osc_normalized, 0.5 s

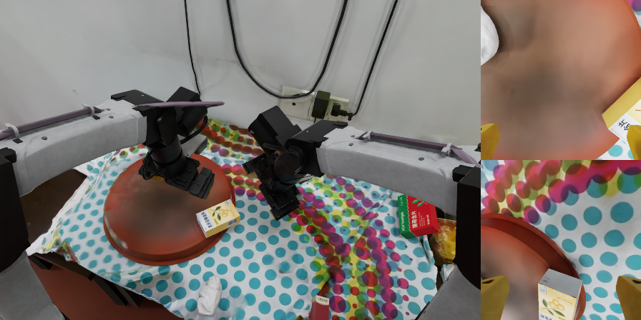R 306 -52 114, 30 25 -92, -76 -51 -39, 79. L 319 131 128, 21 -2 -98, -37 -93 -6, 92. Camera -97 -6 674, 66 1 -75, 1 -100 0

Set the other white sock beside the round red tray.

[-0.109, 0.353, -0.026, -0.193, 0.282, -0.055, -0.65, 0.317, 0.222, -0.043, -0.055, -0.073, 0.351, -0.97]
